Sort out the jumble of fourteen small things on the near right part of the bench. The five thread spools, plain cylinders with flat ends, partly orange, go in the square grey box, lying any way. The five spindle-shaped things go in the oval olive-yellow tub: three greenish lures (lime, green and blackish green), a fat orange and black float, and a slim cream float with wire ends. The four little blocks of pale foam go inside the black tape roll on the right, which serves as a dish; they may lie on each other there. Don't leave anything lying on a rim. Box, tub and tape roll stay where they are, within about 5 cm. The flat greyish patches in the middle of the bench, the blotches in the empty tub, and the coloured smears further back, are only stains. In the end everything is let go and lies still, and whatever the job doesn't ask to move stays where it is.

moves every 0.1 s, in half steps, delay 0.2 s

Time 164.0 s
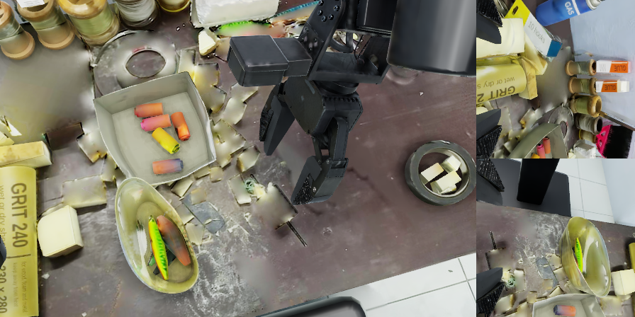C572 R511655290469583453466537587079e601583291 L404661282500557582600500500082e444653171

hold
hold
hold
hold
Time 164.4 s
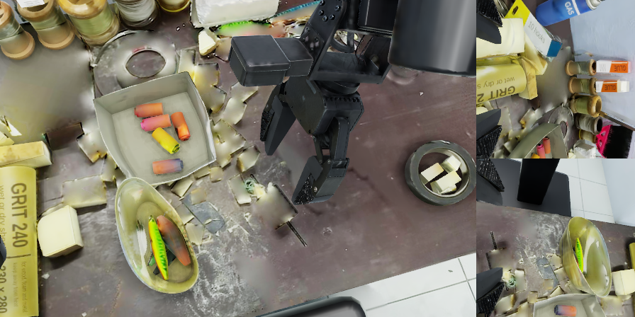C572 R511655290469583453466537586079e601583290 L404661282500557582600500500082e444653171

hold
hold
hold
hold
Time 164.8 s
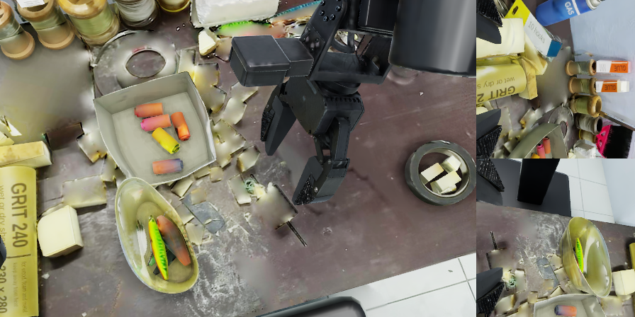C572 R511655290469583453466537586079e601583290 L404661282500557582600500500082e444653171

hold
hold
hold
hold
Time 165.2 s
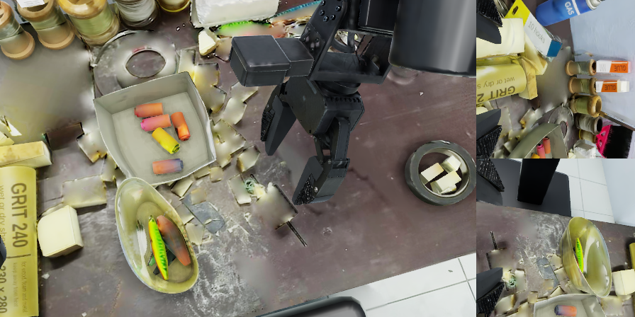C572 R511655290469583453466537586079e601583290 L404661282500557582600500500082e444653171

done
